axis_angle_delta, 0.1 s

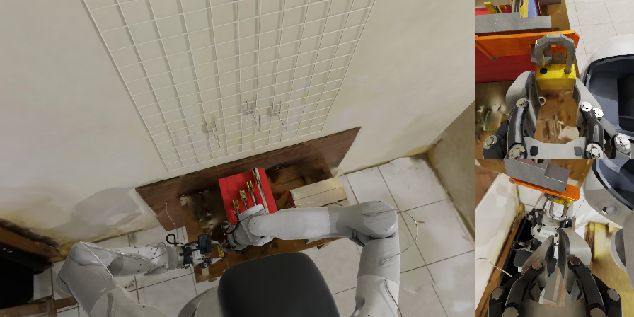R 281 87 261, -3 37 -93, -87 -47 -16, 3. L 274 122 140, 18 -88 -44, -98 -21 1, 43. Camera 54 43 1481, 41 1 -91, 0 -100 -1

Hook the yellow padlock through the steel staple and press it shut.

right position: 0.0 0.0 0.0; gripper: 0.1
left position: 0.2 -0.6 0.1; rotation: -0.51 -0.52 0.69 0.1; gripper: 0.0
